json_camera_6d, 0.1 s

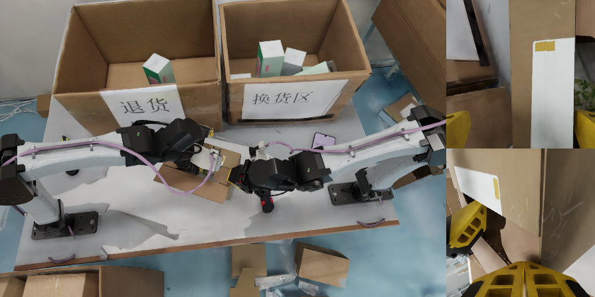R 22 86 753, -73 6 68, 60 53 60, 0. L -52 0 782, 53 -3 85, -26 95 19, 79. Camera 865, -2 -44 -90
{"right": {"position": [0.022, 0.086, 0.753], "rotation": [0.318, -0.848, 0.423, 0.604, 0.526, 0.599], "gripper": 0.000}, "left": {"position": [-0.052, 0.000, 0.782], "rotation": [0.809, 0.322, -0.491, -0.261, 0.946, 0.191], "gripper": 0.079}}

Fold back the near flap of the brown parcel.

{"right": {"position": [0.022, 0.086, 0.753], "rotation": [0.318, -0.848, 0.423, 0.604, 0.526, 0.599], "gripper": 0.000}, "left": {"position": [-0.047, 0.004, 0.799], "rotation": [0.817, 0.327, -0.476, -0.276, 0.945, 0.174], "gripper": 0.080}}
